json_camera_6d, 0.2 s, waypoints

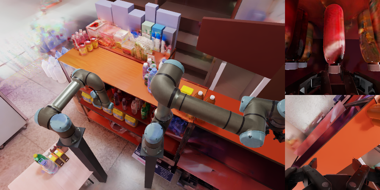R 663 183 866, 38 43 82, -26 -80 54, 88. L -328 -138 1859, 48 -44 76, -86 -39 32, 29. Camera 1541, 0 -63 -77
{"right": {"position": [0.663, 0.183, 0.866], "rotation": [-0.889, 0.415, 0.194, -0.255, -0.801, 0.541], "gripper": 0.088}, "left": {"position": [-0.328, -0.138, 1.859], "rotation": [-0.154, 0.812, 0.563, -0.865, -0.386, 0.320], "gripper": 0.029}}

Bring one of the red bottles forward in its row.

{"right": {"position": [0.663, 0.183, 0.866], "rotation": [-0.890, 0.413, 0.195, -0.253, -0.802, 0.542], "gripper": 0.088}, "left": {"position": [-0.327, -0.140, 1.858], "rotation": [-0.152, 0.809, 0.567, -0.865, -0.386, 0.320], "gripper": 0.000}}
